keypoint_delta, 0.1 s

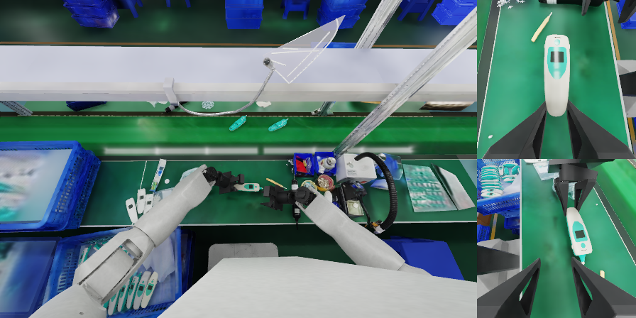R 132 850 211, -70 70 14, 17 -3 99, 52. L 0 887 276, 57 82 0, -1 0 -100, 31. Base. Camera 963, 1 90 44, 100 -2 0

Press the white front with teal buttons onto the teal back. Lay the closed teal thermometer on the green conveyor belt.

R500499500499501495501501504 L492494519504500525495500504 B500500500
